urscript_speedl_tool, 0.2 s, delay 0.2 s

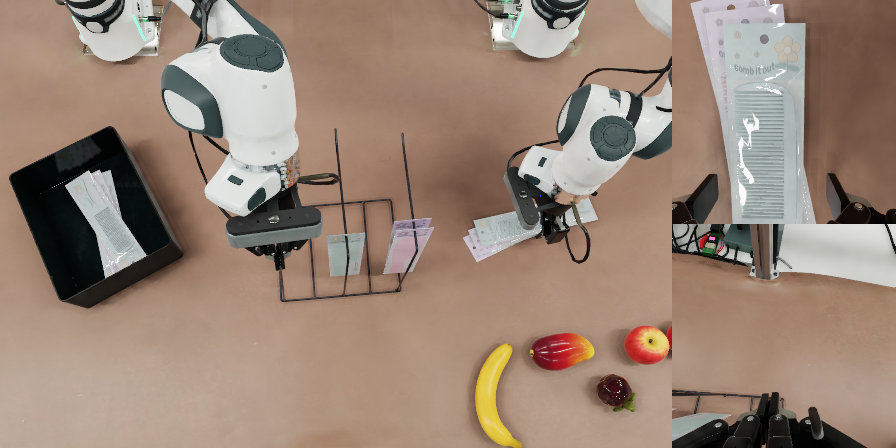R -97 770 216, 0 90 -44, -98 -9 -17, 5. L 419 1033 386, 0 100 0, -23 0 97, 89. Camera 1052, -1 94 34, 100 1 0

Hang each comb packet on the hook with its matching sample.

speedl(in_tool([0.000, 0.000, 0.000, 0.00, 0.00, 0.00]), a=5) # right
rq_move(255) # right
speedl(in_tool([0.000, 0.000, 0.000, 0.00, 0.00, 0.00]), a=5) # left
rq_move(0) # left
